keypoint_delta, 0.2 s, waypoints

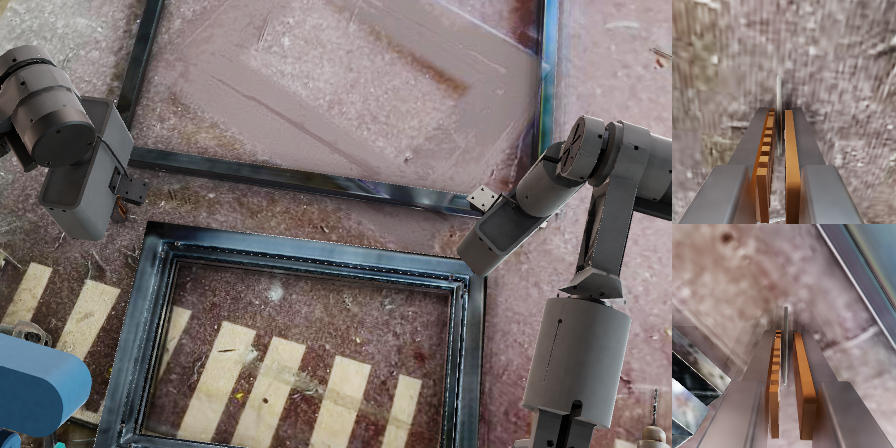R 202 947 397, -9 99 9, 74 0 67, 5. L -257 947 440, 7 100 -1, -18 0 -98, 4. Camera 960, 1 91 41, 100 -1 0

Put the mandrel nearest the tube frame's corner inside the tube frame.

R501500500504500502497500496 L500500500501500504499500495
